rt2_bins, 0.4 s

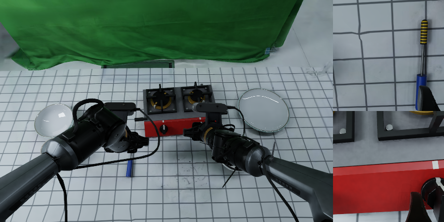R 380 -94 51, 58 7 -81, 4 -100 -6, 36. L 298 135 104, 17 0 -99, -3 -100 0, 29. Camera 89 18 676, 49 1 -87, 1 -100 0

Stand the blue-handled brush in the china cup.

0 109 126 157 128 128 128 157 128 128 128 128 128 128 181
